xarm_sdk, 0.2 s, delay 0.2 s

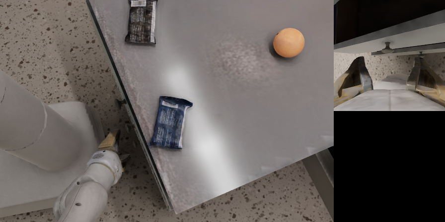R 238 -72 -347, 38 62 -69, 15 -77 -61, 77. Camera 329 -299 625, 6 30 -95, 98 -19 0
arm.set_servo_cartesian([237.9, -72.0, -347.4, -138.2, -23.0, -8.1])
arm.set_gripper_position(407)

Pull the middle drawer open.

arm.set_servo_cartesian([247.8, -36.6, -383.9, -137.9, -22.9, -8.0])
arm.set_gripper_position(405)
